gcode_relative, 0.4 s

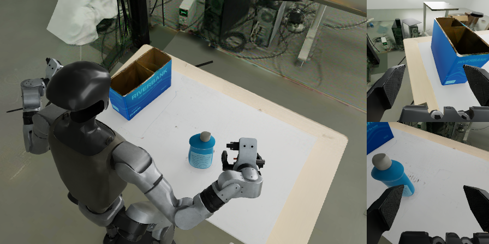R 233 -342 206, 72 42 -56, 48 -88 -4, 82. L 231 287 190, 90 -33 -29, -33 -94 5, 82. Camera -276 -453 1083, 49 29 -82, 52 -85 0

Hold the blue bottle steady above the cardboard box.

T1 G91 G1 X-1.8 Y10.0 Z-0.2 A-0.8 B0.3 C5.2 S82.2
T2 G91 G1 X8.1 Y-29.9 Z16.8 A0.2 B-1.0 C-8.8 S82.2
